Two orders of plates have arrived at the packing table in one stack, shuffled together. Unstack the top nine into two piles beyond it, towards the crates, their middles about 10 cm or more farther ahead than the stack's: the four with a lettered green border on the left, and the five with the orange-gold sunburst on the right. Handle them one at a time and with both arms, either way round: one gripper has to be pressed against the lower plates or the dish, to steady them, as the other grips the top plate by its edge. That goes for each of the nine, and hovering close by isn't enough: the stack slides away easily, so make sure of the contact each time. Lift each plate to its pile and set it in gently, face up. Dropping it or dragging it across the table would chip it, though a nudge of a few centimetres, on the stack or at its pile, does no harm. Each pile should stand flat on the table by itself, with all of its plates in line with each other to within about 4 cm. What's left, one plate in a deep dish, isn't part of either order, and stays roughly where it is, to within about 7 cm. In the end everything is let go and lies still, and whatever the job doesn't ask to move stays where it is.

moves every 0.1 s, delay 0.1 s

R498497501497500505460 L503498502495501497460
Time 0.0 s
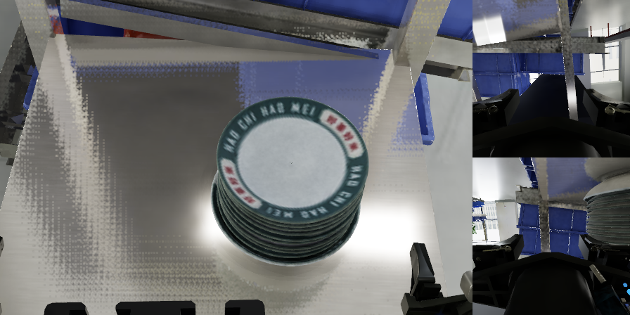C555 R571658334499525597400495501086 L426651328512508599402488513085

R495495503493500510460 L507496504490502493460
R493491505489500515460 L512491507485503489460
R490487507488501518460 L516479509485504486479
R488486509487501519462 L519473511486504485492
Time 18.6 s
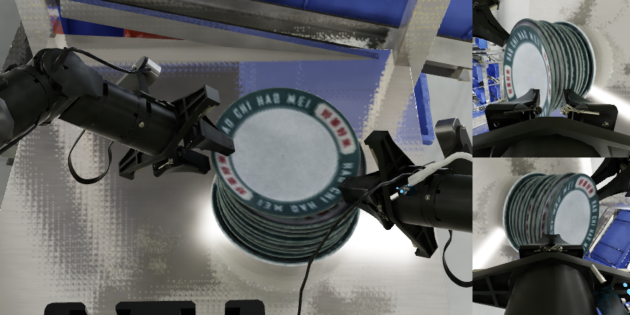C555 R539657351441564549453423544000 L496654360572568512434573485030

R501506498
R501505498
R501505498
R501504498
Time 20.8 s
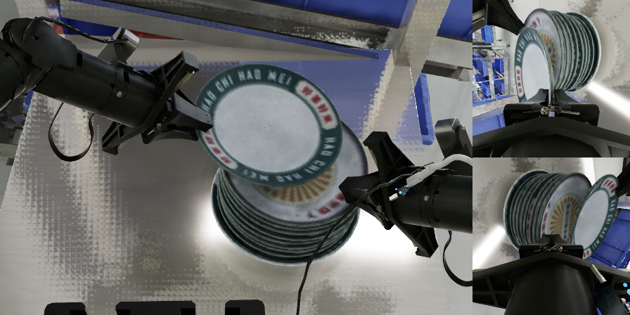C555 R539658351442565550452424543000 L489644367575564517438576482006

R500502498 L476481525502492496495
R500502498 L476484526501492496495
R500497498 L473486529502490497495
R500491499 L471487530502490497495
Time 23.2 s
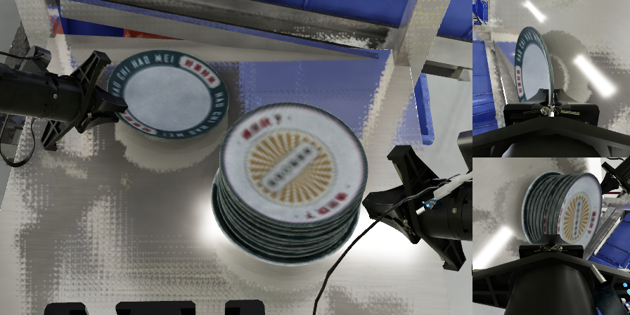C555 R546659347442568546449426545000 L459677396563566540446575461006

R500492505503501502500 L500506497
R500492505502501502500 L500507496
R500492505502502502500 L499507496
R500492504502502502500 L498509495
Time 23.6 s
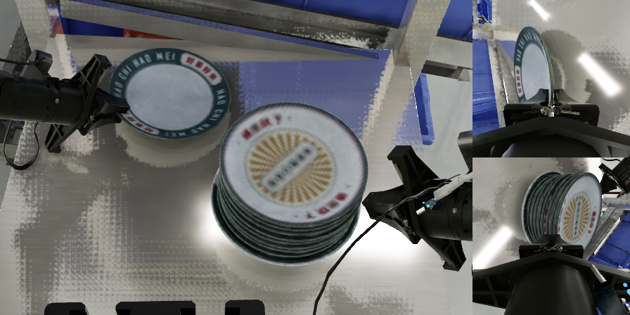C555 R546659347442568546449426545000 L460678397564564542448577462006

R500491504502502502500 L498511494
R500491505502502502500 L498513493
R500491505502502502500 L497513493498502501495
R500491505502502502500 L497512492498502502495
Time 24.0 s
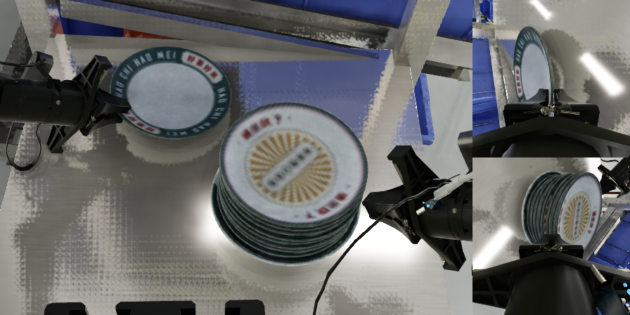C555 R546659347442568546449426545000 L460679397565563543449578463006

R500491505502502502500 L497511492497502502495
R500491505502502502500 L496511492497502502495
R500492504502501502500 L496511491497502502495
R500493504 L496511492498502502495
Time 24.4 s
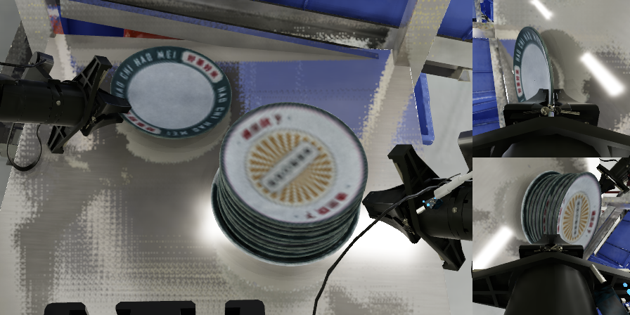C555 R546658347442567547451426545000 L460679397565563543449578463006

R500495502 L497511491497502502495
R500496501 L497511491497502502495
R500496501 L496511491497502502495
R499496500 L496511492497502502495
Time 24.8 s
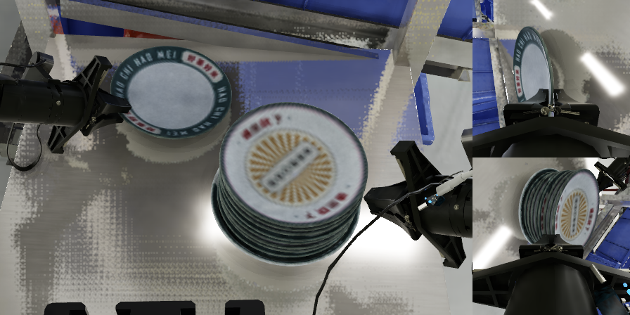C555 R547658348442566547451425546000 L460679397565563543449578463006

R499496500 L496511491497502502495
R498497500 L497511491497502502495
R498497500 L497510491497502502495
R498497500 L497511491497502502495
R498497500 L496511491497502502495
R498497500 L496511491497502502495
R499497500 L496511491497502502495
R499498499 L497511491497502502495
R499498499 L497511491497502502495
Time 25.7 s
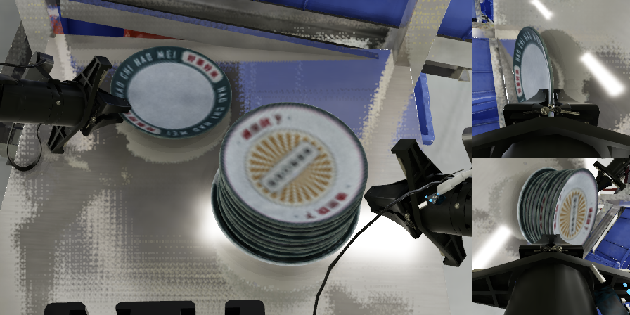C555 R546657348442566548452425545000 L460679397565563543449578463006

L498510491497502502495
L497510491498502502495
L497510492497502502495
L497510491497502502495
L498510491498502502495
L498510491498503502495
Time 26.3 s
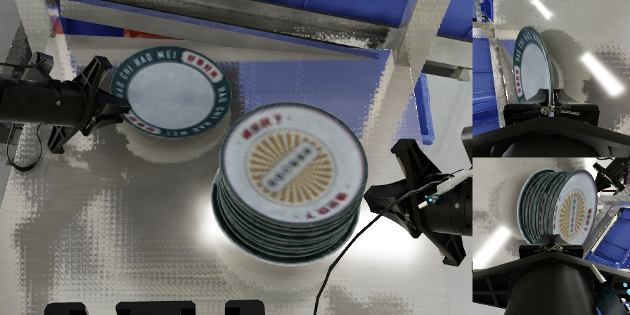C555 R546657348441566547451425545000 L460679397565563543449578463006

L498510491498502502495
R500501502501500499530 L498510491498502502525
R499502504501500499530 L498510491497503502525
R499503505501500500520 L495500489498503501516
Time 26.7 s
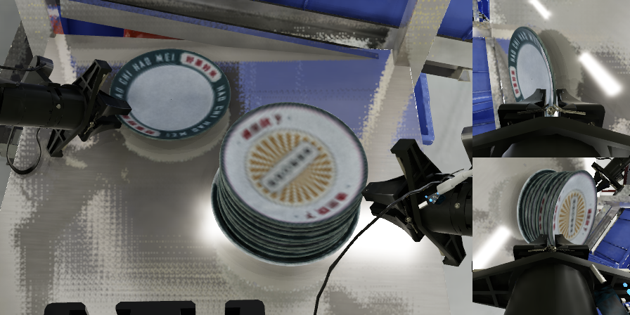C555 R546657348441566547451425544027 L459683397563565542448576461028

R500504507 L492487486500504500500
R500504506 L494479478499506500500
R500504504 L499469472499507499500
R500503503 L511461468500510498500
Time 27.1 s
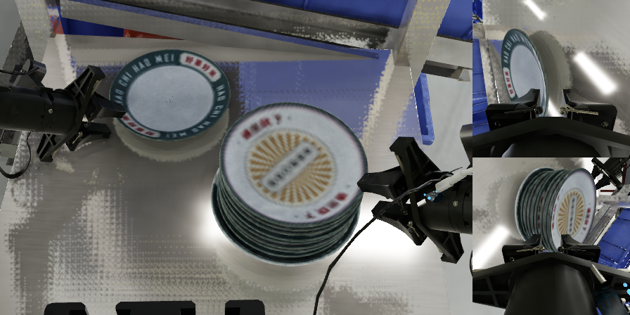C555 R546657349441565548452424544029 L456680393562567541445574462029

R501503503 L518458466500512498500
R501503502 L521462467499512498500
R501503502 L525466465499512498500
R501503502 L527468463498512499500
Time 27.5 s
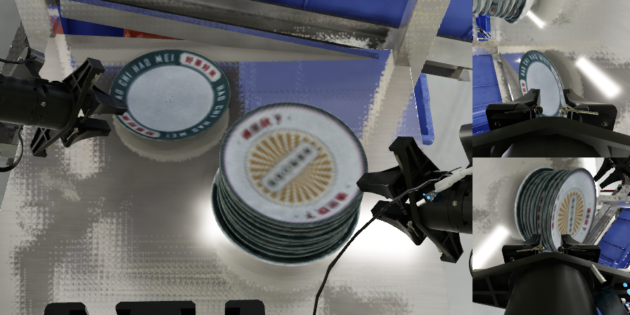C555 R546657349441565548452424544029 L460669386566567535442575468029

R501503502 L526471465498512499500
R501503502 L529475465498512499500
R501503502 L531479465498511499500
R500502501 L530482468499510499500
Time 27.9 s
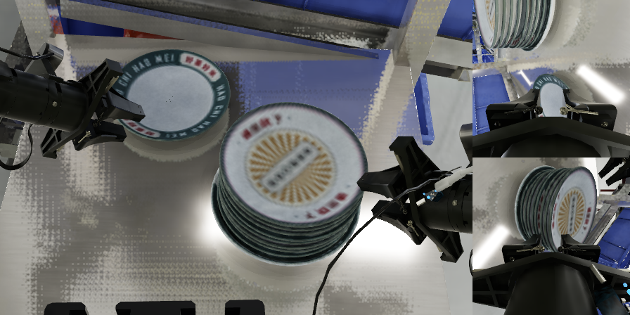C555 R546658350442565548452424544029 L469661377569567527438574474029

L532485468498510499500
L532487468498509499500
L531488470498509499500
L527489473499508499500
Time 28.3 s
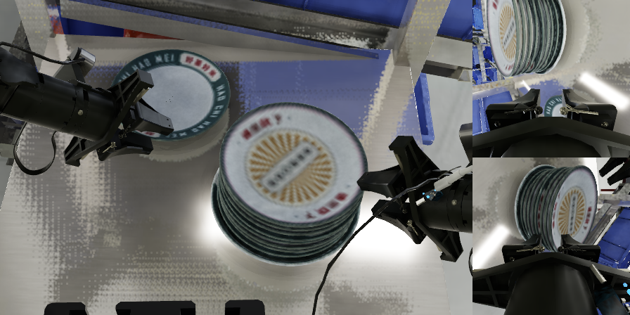C555 R546658350442565548451424544029 L479658369571567520436574480029

L523491478499506499500
L519492482499505500500
L516493485499504500500
L512493489
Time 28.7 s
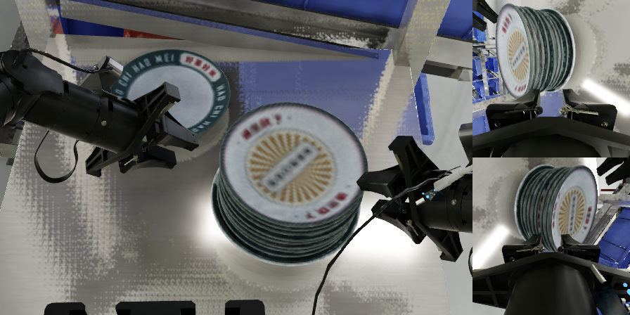C555 R546658350442565548451424544029 L486657363572568514434573483029

L508492494
L508492496
L508492497501501499500
L510492497
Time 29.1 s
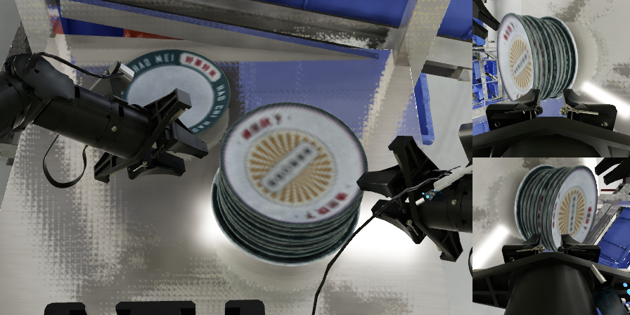C555 R546658350442565548451424544029 L488656361572568513434573483029

L510492497
L509493497501501499500
L506494499
L504494500
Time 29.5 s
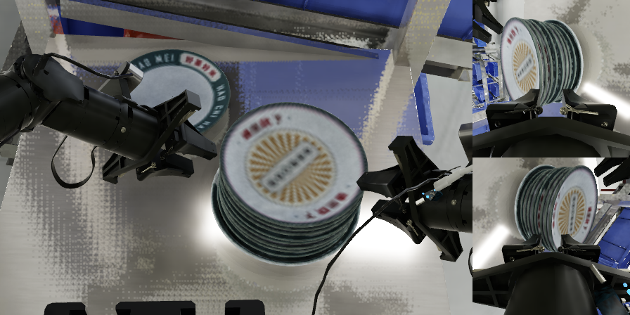C555 R546658350442565548451424544029 L491656360572568513434573484029

L502495500
L502496500
L501496500
L501496500
L501496500
L501496500
L501496500
L501496500
L501497500
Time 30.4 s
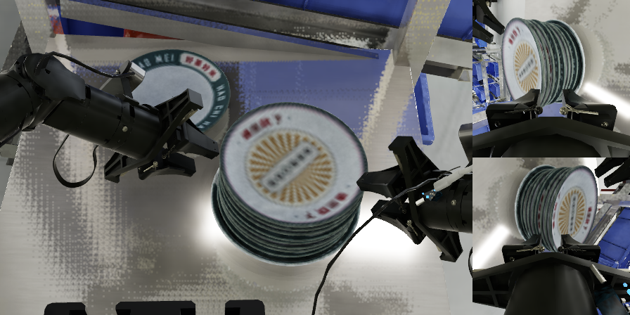C555 R546658350442565548451424544029 L491655360572568513434573484029

L501498499
L501498499
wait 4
R500501501 L503499500500501500471
R499502501 L505500500500501500471
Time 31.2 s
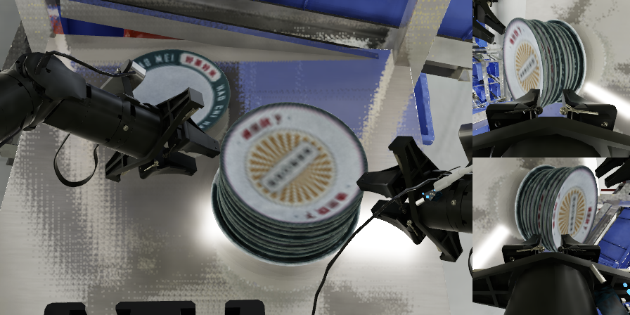C555 R546658350442565548452424544029 L491654360572568513434574485014

R498502502 L508501500500500500486
R498502503 L510503500
R498502503 L510504501
R498502502 L510506502
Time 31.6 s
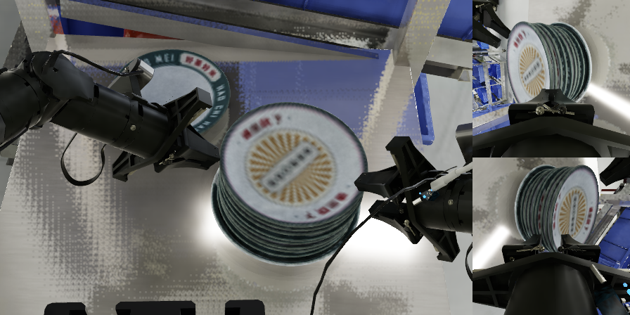C555 R545659350442566548452425545029 L495654359573567512434574486000

R499501501 L510506502
L510505502
L509505501
L508505501
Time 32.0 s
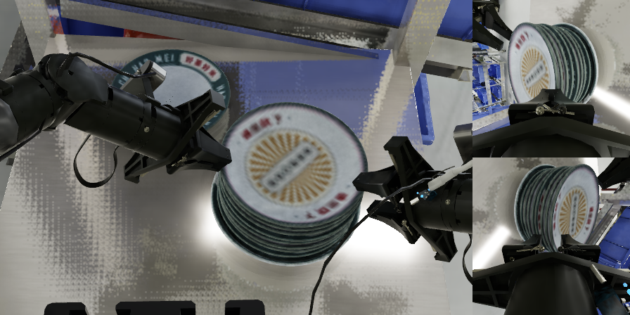C555 R545659351442566548452425545029 L498654359573567512434574485000

L508508501
L508510501
L506510501
L503511500
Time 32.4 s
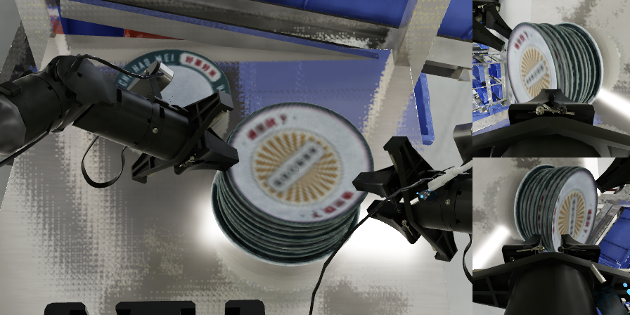C555 R545659351442565548452424544029 L500654359573567513434574486000

L501512500
L501514500
L500516499
L500515499
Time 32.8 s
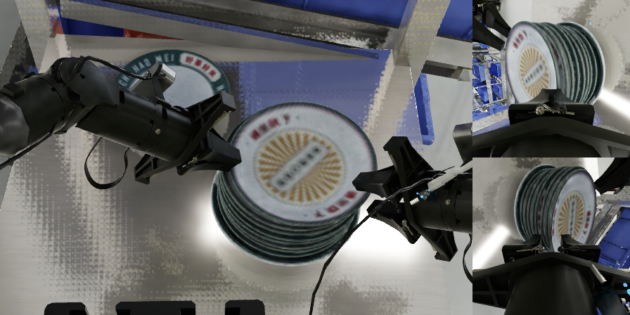C555 R545659351442565548451424544029 L500655360573567514435575486000

L500513499
L500512499
L500512498
L500512498
L500512499
L500512498
L499511498
L500512498
L499512499
L499512498
L500511498
L500512498
L499512498
L500511498
L500512498
L500512498
L499512498
L499512498
L499511499
L500511498
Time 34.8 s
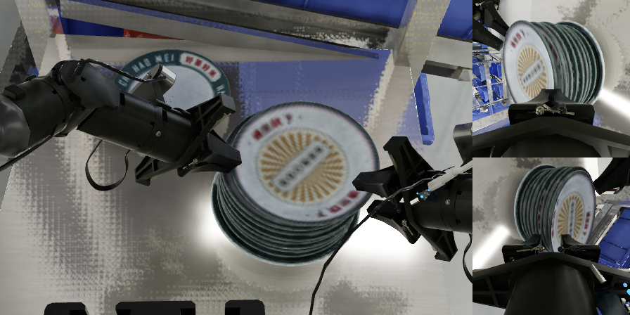C555 R545659351442565548451424544030 L500655360573567514435575486000

L500512498
L499512498
L500511498
L500512498
R499501501 L499513498
R498501502 L499514498
R498501501 L499515498
R499501501 L498516498
L498516498
L498515498
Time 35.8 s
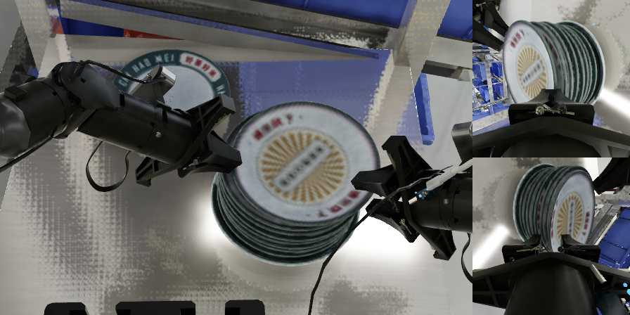C555 R545659351442565548451424544030 L500656360574566514435575486000

L498515498
L498515499
L498515499
L498514499
L498514499
L498514499
L498514498
L498514499
L498513499
L498513499
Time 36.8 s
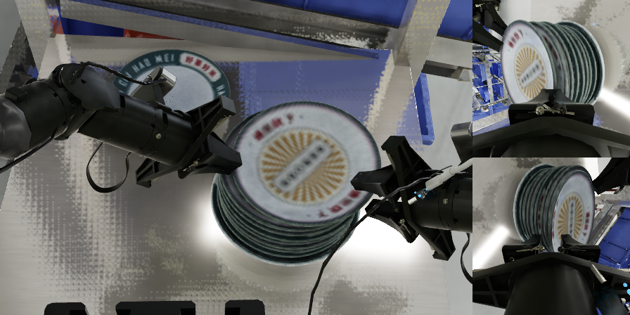C555 R545660351442565548451424544030 L501656360574566514436575486000

L498513499
L498513499
L498512499
L498512499
L498511499
L497511499
L497511499
L498510499
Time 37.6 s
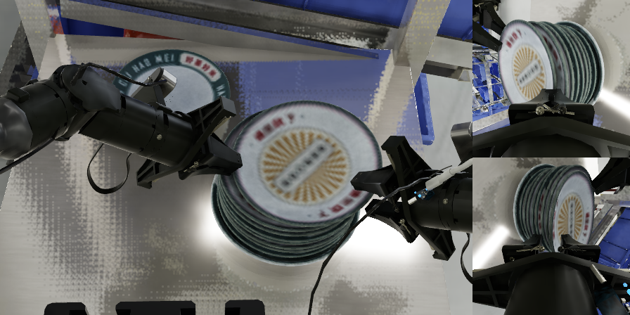C555 R545660351442565548451424544030 L501657359574566514435575485000

L498510499
R500500500500500499471 L496510499
R500500500500500499471 L495511498
R500500500499501500485 L495511498
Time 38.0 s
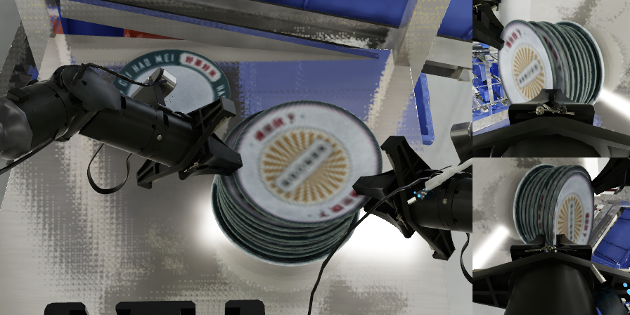C555 R544659351441565548450424542008 L501657360574566514436576486000

R501502499498502500493 L495512498
R504491498499502501493 L494512498498500503500
R507481496500502503493 L494511498498500503500
R509471499501502504493 L494512498498500503500
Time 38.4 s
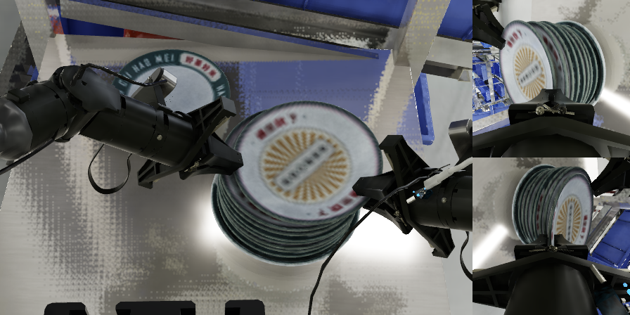C555 R545658351441565548450424542008 L501657360574565514436576486000

R510463505503503505493 L495511498498500503500
R513464519503504505493 L495511498498500503500
R513465530504504505494 L495510499
R510473528504503504494 L495508499
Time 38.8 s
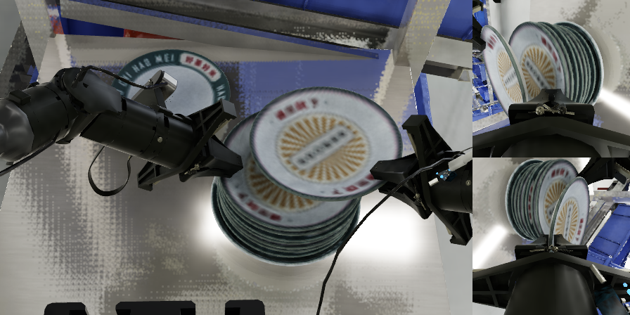C555 R549650355441563550454422543007 L501658359574566514436575485000

R513481530503504504494 L495508500
R516484534503505504494 L495508500
R518485537503506503494 L495508500
R520486539504507503494 L495502500
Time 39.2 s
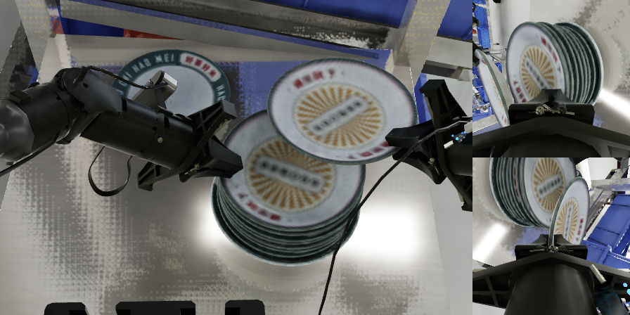C555 R554649365442563552457422546007 L501658359574566513436575485000

R522487540505508502494 L496496500
R524487541505508502494 L498490500
R517485529505506501494 L498491500
R517488528505505500494 L498484500
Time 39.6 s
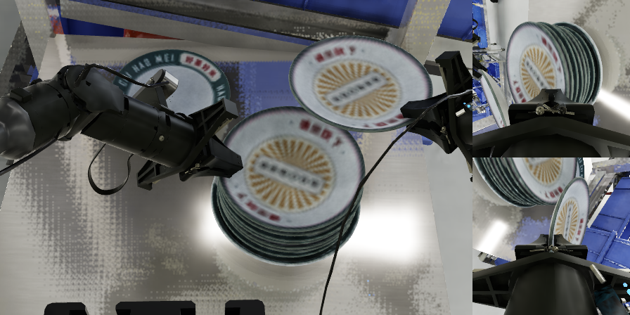C555 R561651377445563555460423549007 L501657359572568513434573484000

R518492530504506500494 L499477500
R519493532504506500494 L500472500
R519500531504507499494 L494473500
R518505528504506498494 L488474499503500497500
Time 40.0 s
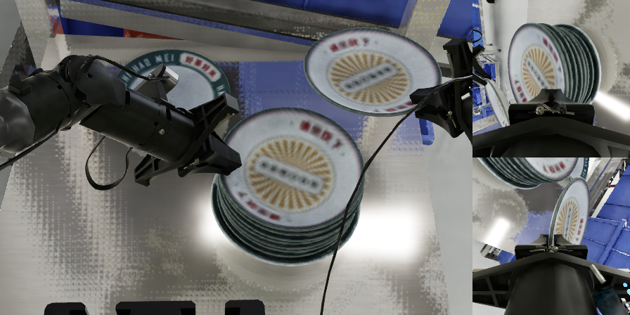C555 R567656385448565555462424553007 L500655359570570511432571483000

R514502523505505498494 L488476500503500497500
R510506517506503498494 L487487500503500497500
R506510513506502499494 L488498500502501497500
R503505509507501499494 L491500500502501497500
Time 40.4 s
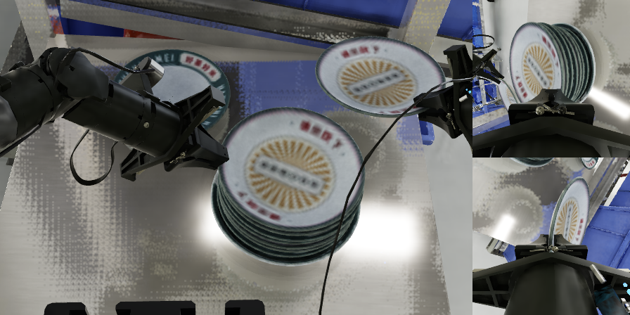C555 R571667391451567556464426556007 L495655359570570511432571483000

R500510504506500499494 L493501501503500497500
R498513502506499499494 L495502502502500497500
R497507502506499499494 L496500503502500497500
R497505502506499500494 L499495504502499496500
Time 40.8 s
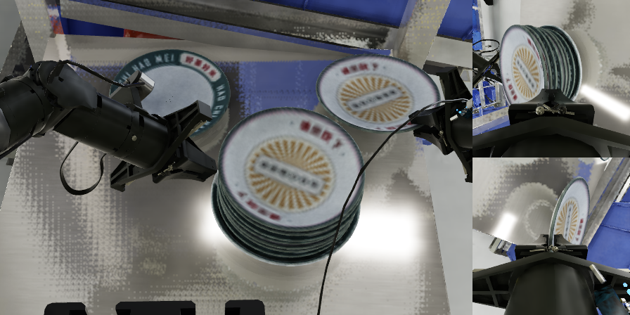C555 R572679391453568557464427557007 L493659358571570510432571484000

R496501502507498500494 L500492504502499497500
R495498502507497500494 L501490503502499497500
R495491501506497500494 L502490503502499497500
R495494499504498500494 L502490503502500497500
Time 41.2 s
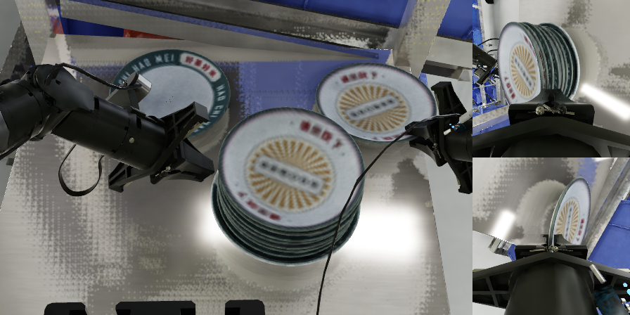C555 R572683392453566559464425555007 L492660359571570512432572484000

R495496498503498500494 L502490502502500497500
R495498497503498500494 L502490502501499497500
R495499496502498500494 L502490502501499497500
R495500495502497500494 L501490502501499497500
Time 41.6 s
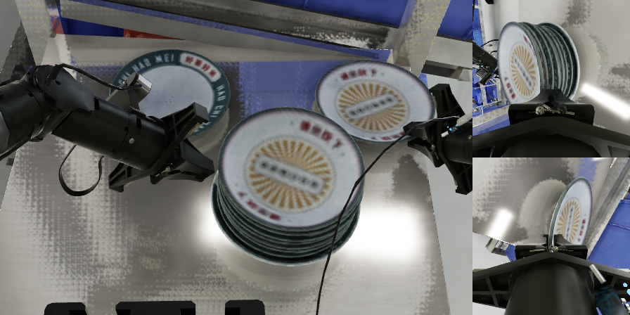C555 R572685393453564561465423554007 L492660359571569512432572485000

R496501495501497500494 L501490502501499497500
R496502494 L502489502
R495502494 L502489502501500497500
R495501493 L502489503501500497500
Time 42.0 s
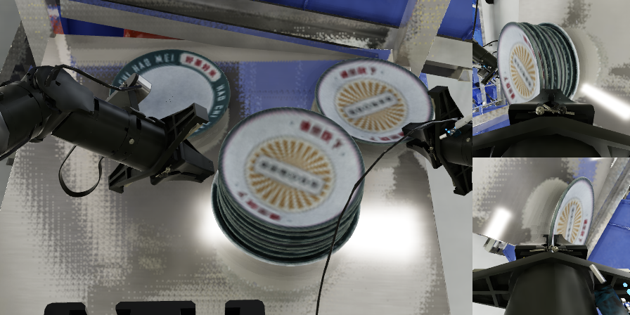C555 R572686394453563562464423552007 L492660359571569512432572484000

R495500492 L502489502501500497500
R495500492 L502488502502500497500
R495500491 L502488502502500497500
R495500491 L502488502502500497500
R495500491 L502488502502500497500
R495500491 L502488502501499497500
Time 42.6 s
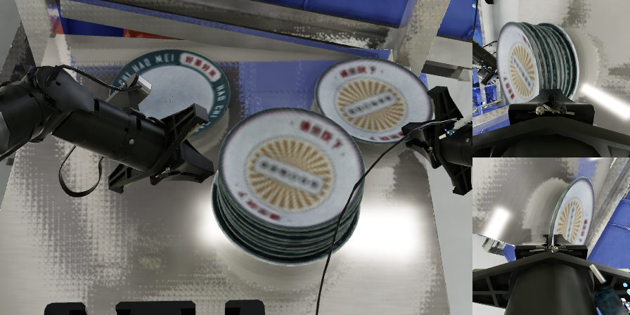C555 R572686394453563562464422552007 L492660359571569512432572484000

R495500491 L502489502
R496500492 L502489502
R496500492 L502489502
R496500494 L502489501
